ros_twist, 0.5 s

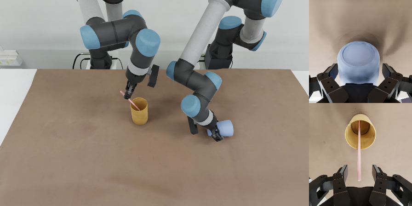R 518 -142 213, -6 -31 -95, 99 -15 -1, 48. L 598 280 27, -6 61 -79, -100 -9 0, 85. Camera 1052 -37 870, -58 1 -81, 0 100 1

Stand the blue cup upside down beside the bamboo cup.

right_twist: {linear: {x: -0.004, y: -0.011, z: -0.036}, angular: {x: 0.00, y: 0.00, z: 0.00}}
right_gripper: {position: 0.046}
left_twist: {linear: {x: 0.005, y: -0.013, z: 0.002}, angular: {x: 0.00, y: 0.00, z: 0.00}}
left_gripper: {position: 0.081}
